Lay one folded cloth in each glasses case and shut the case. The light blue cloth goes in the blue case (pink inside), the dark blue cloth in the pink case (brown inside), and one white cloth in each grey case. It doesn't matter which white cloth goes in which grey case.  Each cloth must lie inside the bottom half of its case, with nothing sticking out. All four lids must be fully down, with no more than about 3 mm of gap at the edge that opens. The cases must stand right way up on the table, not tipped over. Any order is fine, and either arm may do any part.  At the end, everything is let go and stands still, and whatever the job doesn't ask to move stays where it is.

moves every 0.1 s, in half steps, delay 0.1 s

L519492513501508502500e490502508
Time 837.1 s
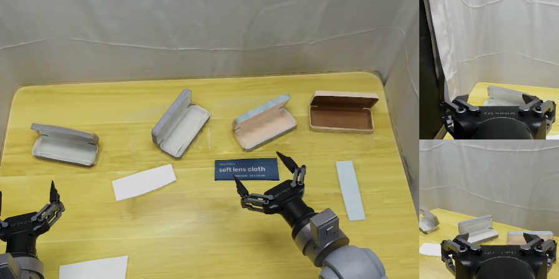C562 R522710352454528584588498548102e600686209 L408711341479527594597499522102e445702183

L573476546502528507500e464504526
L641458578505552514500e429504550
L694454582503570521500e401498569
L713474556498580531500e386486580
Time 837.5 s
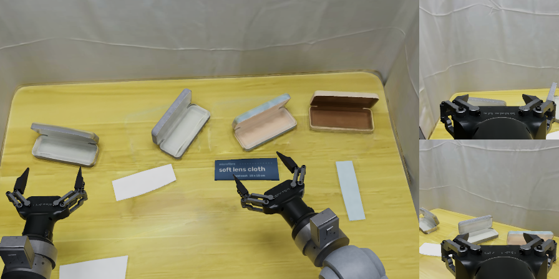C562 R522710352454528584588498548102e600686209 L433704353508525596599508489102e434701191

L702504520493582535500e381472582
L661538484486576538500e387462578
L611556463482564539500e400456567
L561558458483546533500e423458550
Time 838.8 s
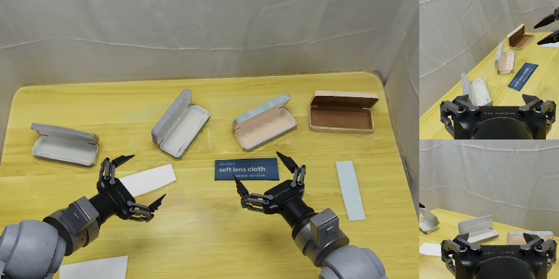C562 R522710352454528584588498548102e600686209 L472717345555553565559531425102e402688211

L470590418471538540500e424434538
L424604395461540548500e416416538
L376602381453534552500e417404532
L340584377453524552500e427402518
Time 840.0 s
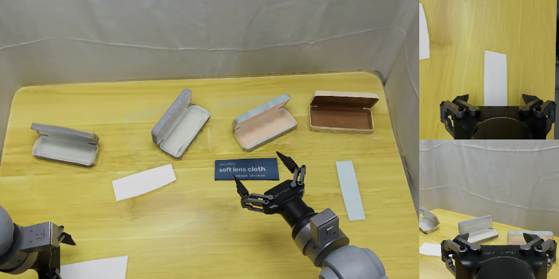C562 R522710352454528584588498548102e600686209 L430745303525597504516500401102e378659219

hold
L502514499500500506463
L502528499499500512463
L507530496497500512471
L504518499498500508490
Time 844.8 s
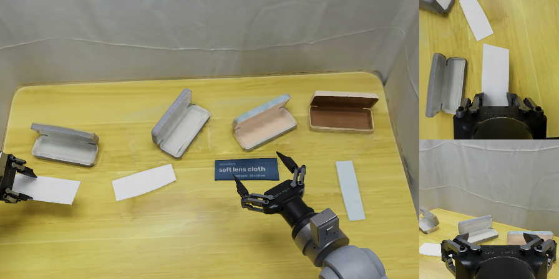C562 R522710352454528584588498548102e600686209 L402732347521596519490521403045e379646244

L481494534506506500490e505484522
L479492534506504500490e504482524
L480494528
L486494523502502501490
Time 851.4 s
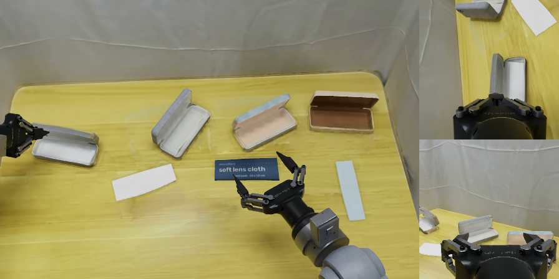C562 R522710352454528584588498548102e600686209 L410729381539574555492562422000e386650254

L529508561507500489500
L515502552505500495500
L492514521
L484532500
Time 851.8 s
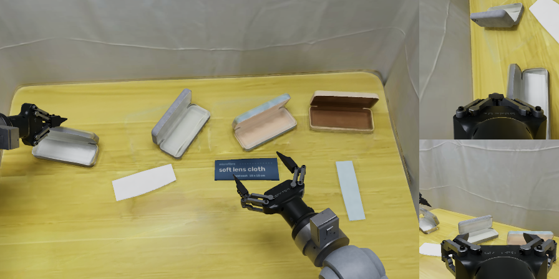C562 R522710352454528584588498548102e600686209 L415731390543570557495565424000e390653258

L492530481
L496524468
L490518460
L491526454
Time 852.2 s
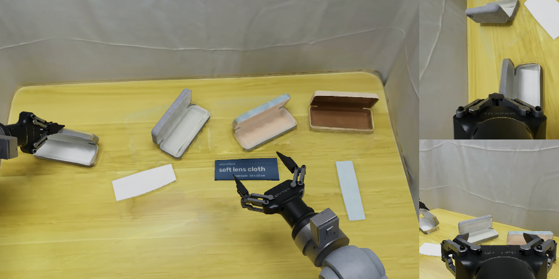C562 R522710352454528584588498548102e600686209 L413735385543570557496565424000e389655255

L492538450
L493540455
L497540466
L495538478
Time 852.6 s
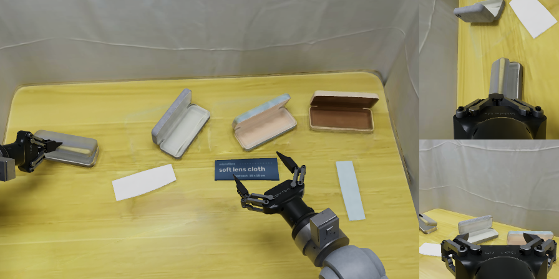C562 R522710352454528584588498548102e600686209 L412742377543570557495565424000e386657249

L499522489
L497510495
L497466495500500500521
L494430490500500500521
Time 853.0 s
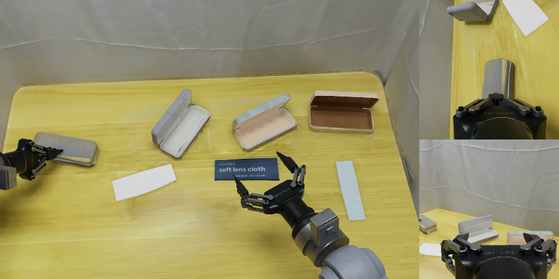C562 R522710352454528584588498548102e600686209 L412744374543571556495564423003e385656246

L487394493502500501540
L490384489502500501540
L498426493502500499538
L504472501502500499521
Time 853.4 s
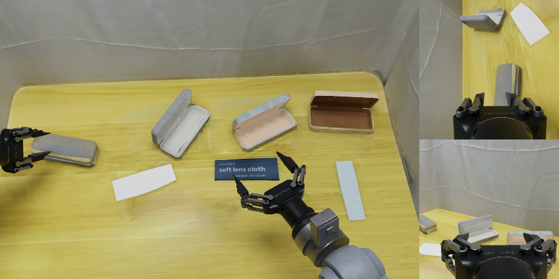C562 R522710352454528584588498548102e600686209 L409725373542570557496565424055e380651242

L506502500500500500509
hold
hold
hold
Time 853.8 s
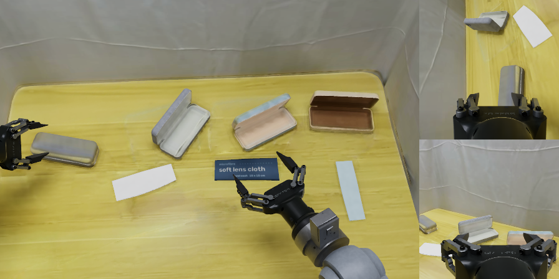C562 R522710352454528584588498548102e600687210 L410725373542570557496565424064e379650241

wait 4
R485500500499498502500e498504506
R446498500498490508500e493518525
R393496499498478514500e487536550
R343488492497466518500e480548577
R305480480497456520500e473554603
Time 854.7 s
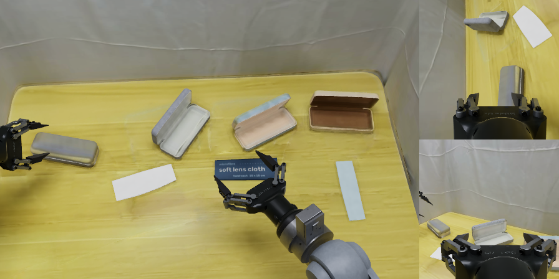C562 R503709351441525577580507560102e597692220 L410725373542570557496565424064e379650241

R278468462499446518500e469554626
R270464440502440515500e462548643
R277464419504436509500e460536653
R295472401505434503500e458520661
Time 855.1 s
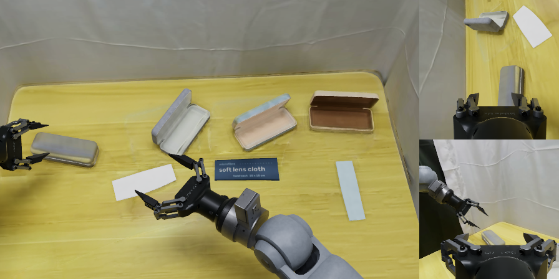C562 R458702339413516546548514587102e591701245 L410725373542570557496565424064e379650241

R325484394507434496500e457504662
R359504393509438488500e459488655
R397518405510446484500e463476641
R428530419511454482500e470468622
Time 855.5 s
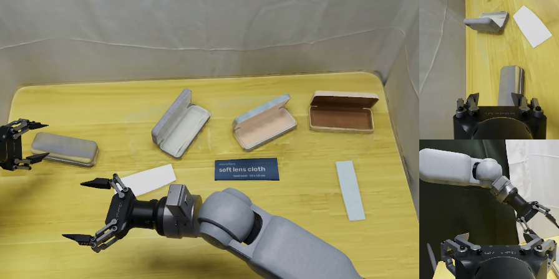C562 R429701317402520505507508599102e583700273 L410725373542570557496565424064e379650241

R455536443509464482500e475466601
R475532462508474484500e483470574
R488522482505486489500e490480545
R497510495501494496500e497490518
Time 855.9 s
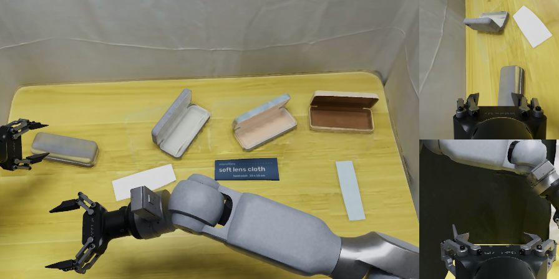C562 R422706308405530488488503599102e579696289 L410725373542570557496565424064e379650241

R500506500
R502504501
hold
hold
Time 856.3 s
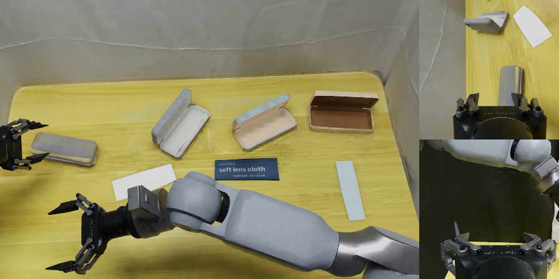C562 R422707308406530487488503599102e578694292 L410725373542570557496565424064e379650241

hold
R499504496501498498500e498496506
R495514486504490493500e493486525
R495530480508482486500e486470552
R500548484510476478500e482452578
R515568491512472470500e478434593
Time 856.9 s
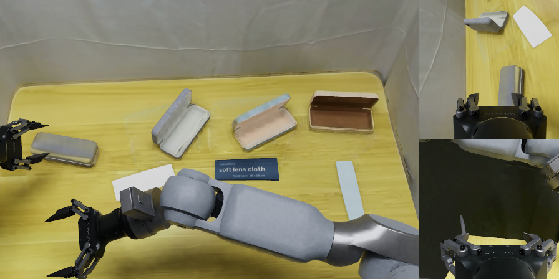C562 R422712303411539478476501597102e576688301 L410725373542570557496565424064e379650241

R534582513516470461500e475414603
R556590546520474456500e476396605
R577586584523480450500e477378602
R603578620524486446500e482366592
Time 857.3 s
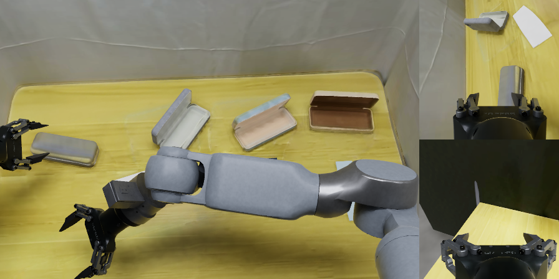C562 R432729309432566468458501591102e572669319 L410725373542570557496565424064e379650241

R619556651524492446500e485358579
R631532677526502449500e492356562
R634504684525508453500e496362547
R628480674523512460500e500376531
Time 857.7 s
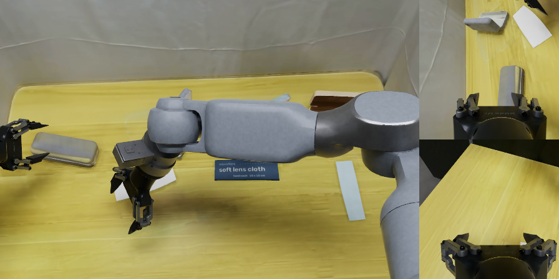C562 R457736339461590479456502590102e570644332 L410725373542570557496565424064e379650241

R611466651519514468500e503396519
R589464617514512477500e503422511
R553474572510508486500e501452504
R523488531504504493500e499480502
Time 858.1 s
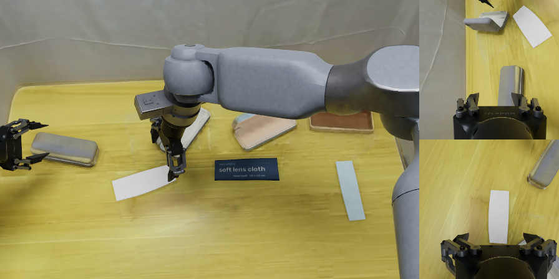C562 R475730362475596491464500593102e570628336 L410725373542570557496565424064e379650241

R505498505
hold
hold
hold
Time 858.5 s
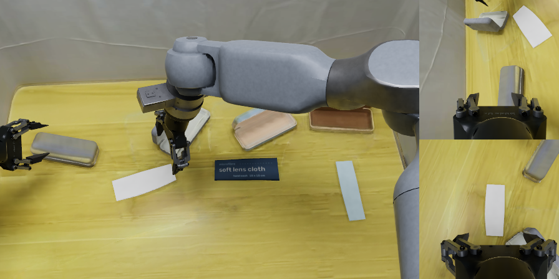C562 R476730363477597491464500593102e569627336 L410725373542570557496565424064e379650241

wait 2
R498524499500500500476
R494542498500500500476
R495550495500500500482
R497530495500500500495
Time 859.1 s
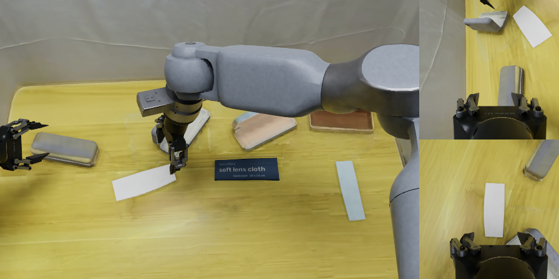C562 R475736363476597491464500593079e568628336 L410725373542570557496565424064e379650241

R499524498500500500477e489496501
R496522499500500500477e487492503
R500522500500500500483
R498516501500502500495
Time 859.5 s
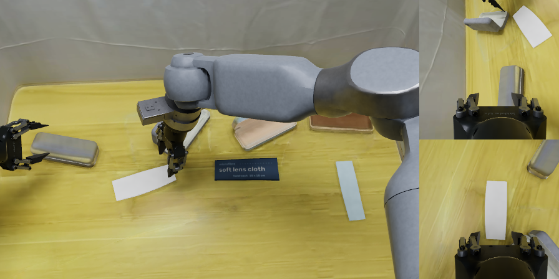C562 R474740362476597491464500593057e566630336 L410725373542570557496565424064e379650241

R498518499
R497518497
R499518498e489494501
R499518498e489490501
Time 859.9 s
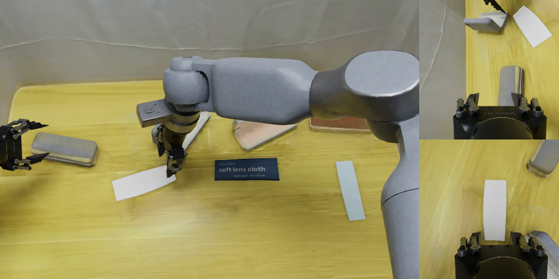C562 R474744362476597490465501594057e564631336 L410725373542570557496564424064e379650241

R501510502
R501502504
hold
hold
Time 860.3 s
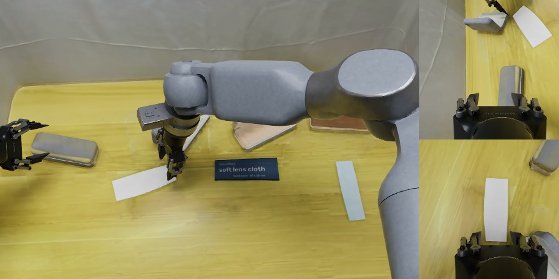C562 R474745362477597491465500594057e562630336 L410725373542570557496564424064e379650241

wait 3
R498514499503500495500
R498526499504500491500
R495530495503498488500
R499526496503498490500
R499520498
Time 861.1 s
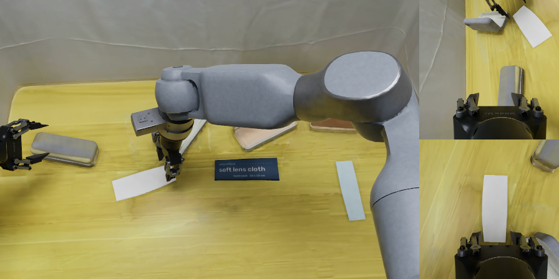C562 R473749362483598494464500593057e558631336 L410725373542570557496564424064e379650241

R501518496e484496500
R501520496e484496500
R500516500
R498514501
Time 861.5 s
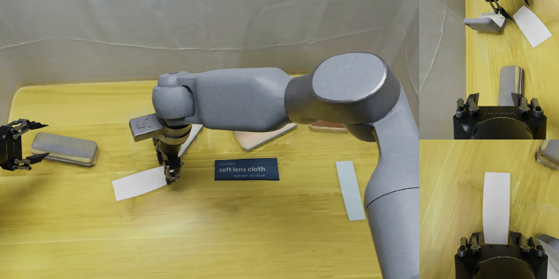C562 R473752362483598494464500593057e555631336 L410725373542570557496564424064e379650241

R499516498
R502512494501500498473
R502506494501500498473
R500502494500500500481
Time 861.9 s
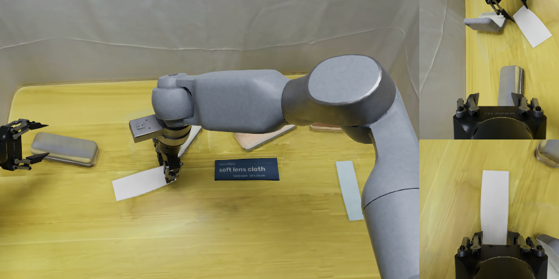C562 R473754363484599495465499594041e554632336 L410725373542570557496564424064e379650241

R500502494498500499490
R500502494498500499490
R499502496500500500490
R499502496
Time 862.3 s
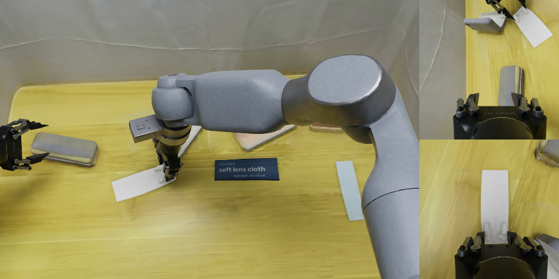C562 R473754363484599495465499594041e554632336 L410725373542570557496564424064e379650241

R500502494
R500502494
R500502494
R500502494
R499502496
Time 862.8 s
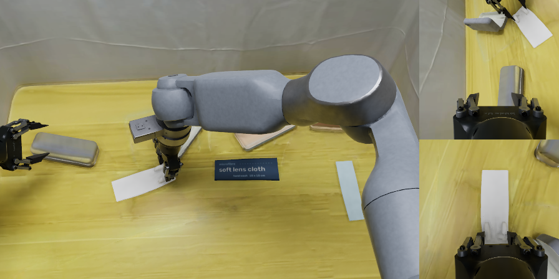C562 R473754362484599495465499594041e554632336 L410725373542570557496564424064e379650241

R499502496
hold
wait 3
R502472501
R505442503500496500490
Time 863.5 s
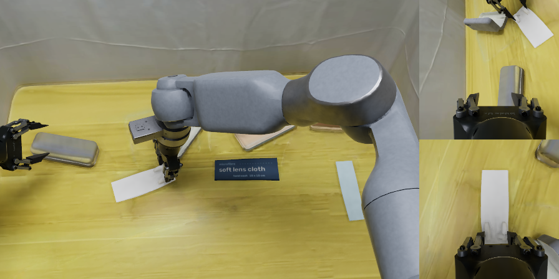C562 R473753361484599494465500594041e555630336 L410725373542570557496564424064e379650241

R508408517502494501490
R512394524502492501490
R518392527503492503490
R519394530503492503490
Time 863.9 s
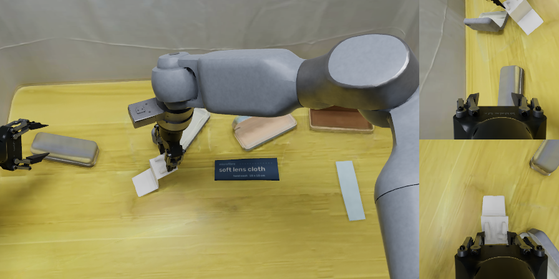C562 R476735364484598494460499592041e560619336 L410725373542570557496564424064e379650241

R533406540505484503490e526422494
R544418553507476504490e525430492
R560450561508476502490
R558476563506478502490
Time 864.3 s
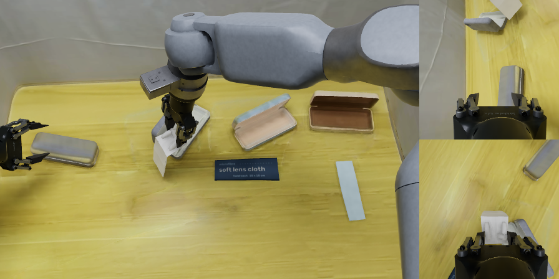C562 R483719372482598494447495584041e566608336 L410725373542570557496564424064e379650241

R550492554506482502490
R549492556505480503490
R553492557505474503490
R548494554505482503490
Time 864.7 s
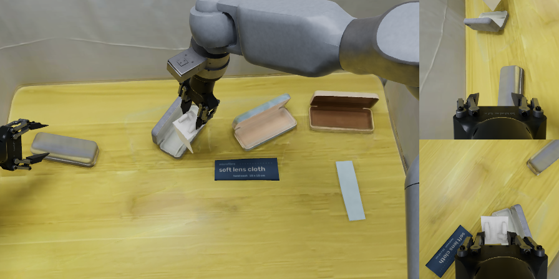C562 R493718382480598494433491573041e569608335 L410725373542570557496564424064e379650241

R546498547505482503490
R544500545505478503490
R544500545506482502490
R527498530504492501490
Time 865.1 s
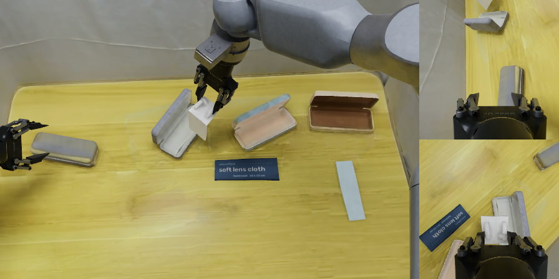C562 R501718390479598494423487562041e572609335 L410725373542570557496564424064e379650241

R523498525502492501490
R523498523502490501490
R524498525502492501490
R520498520502492501490
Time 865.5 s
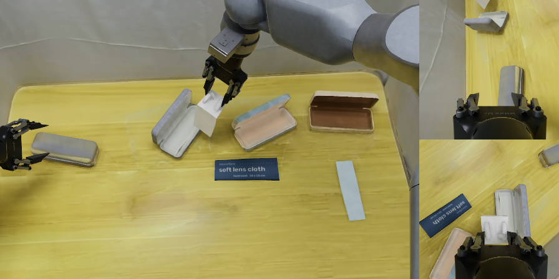C562 R504718393478597493419486557041e572610335 L410725373542570557496564424064e379650241

R518500519502494499490
R514500516502496501490
R514498516502494501490
R514498516502494501490
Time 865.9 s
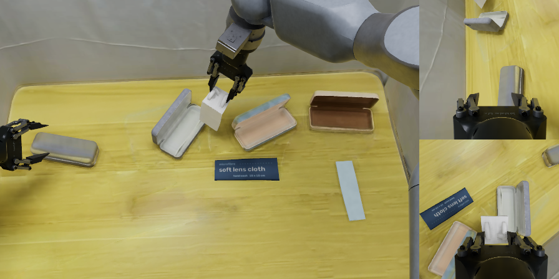C562 R507718396478597493416485553041e572611335 L410725373542570557496564424064e379650241

R514498516
R510500511
R505498505
R503498503
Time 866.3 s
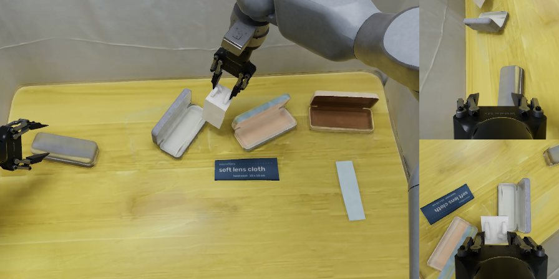C562 R508718397478597493416484552041e572611335 L410725373542570557496564424064e379650241

R503498503
R503498503
R503498503
R501498502
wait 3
R477502486506498502490
R452506469512498501490
R444508454508496502490
R445510450508496502490
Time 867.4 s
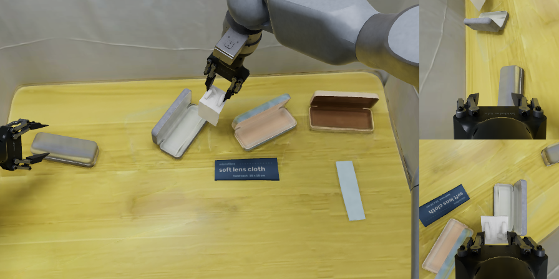C562 R502719394477597499416481550041e573609335 L410725373542570557496564424064e379650241

R443510456510498503490
R446508455508496502490
R448518455506498502490
R446526455508498502490
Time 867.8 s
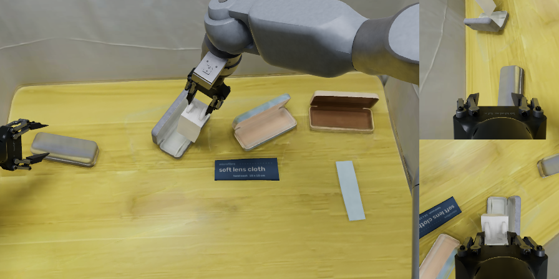C562 R492721387476597506416477549041e572607335 L410725373542570557496564424064e379650241

R464520464
R477530469
R480540480
R483548485
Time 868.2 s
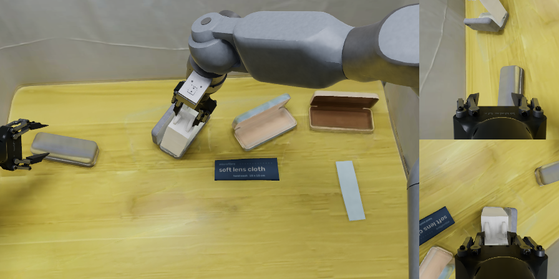C562 R485726382476597508416475548041e569608335 L410725373542570557496564424064e379650241

R492546500
R507532527
R520520541
R529518553
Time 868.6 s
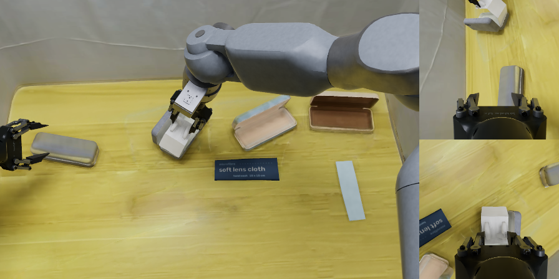C562 R486733385476597507415475547041e566613336 L410725373542570557496564424064e379650241

R529520555
R526528550
R524532550
R519538544
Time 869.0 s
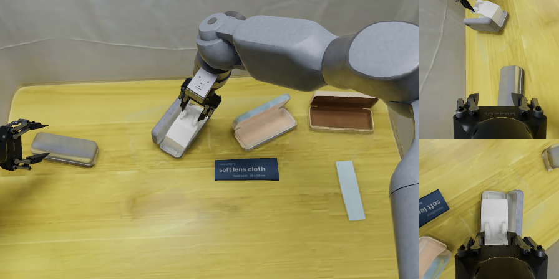C562 R490737395476597507415475547041e563618336 L410725373542570557496564424064e379650241

R516542541
R509542529
R505540522
R500538515
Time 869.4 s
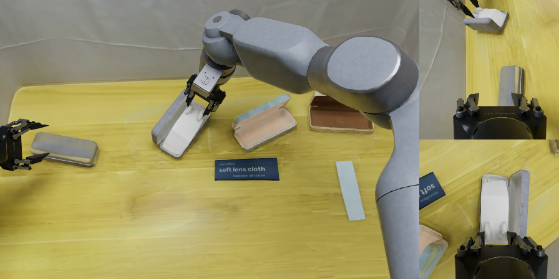C562 R492744402476597507415475547041e558625336 L410725373542570557496564424064e379650241

R499538512
R500524506500502500514
R501510502500502500505
hold
